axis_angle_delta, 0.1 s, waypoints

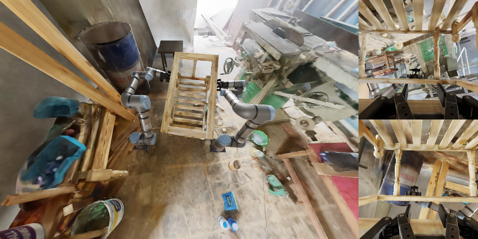R 570 -354 584, 15 96 -22, -95 8 -30, 55. L 663 72 597, -6 -96 -26, 96 -13 25, 57. Camera -329 -19 1390, 49 2 -87, 3 -100 -1

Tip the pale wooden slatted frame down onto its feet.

right position: 1.7 -0.2 -1.2; rotation: -0.02 1.00 0.00 1.5; gripper: 5.6
left position: 1.7 -0.4 -0.6; rotation: -0.39 0.92 0.01 1.1; gripper: 5.7
